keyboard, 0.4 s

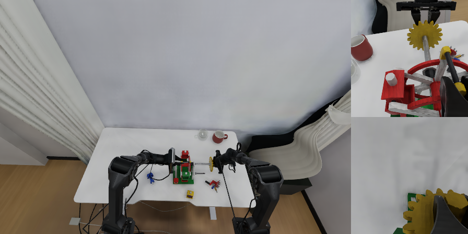R 278 955 416, -25 95 17, -1 18 -98, 18. L 58 876 395, 92 38 7, 1 17 -99, 11. Camera 1103, 2 75 66, 100 -2 0

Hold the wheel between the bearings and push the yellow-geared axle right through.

R> x18 L> a1 f4 w2 x11
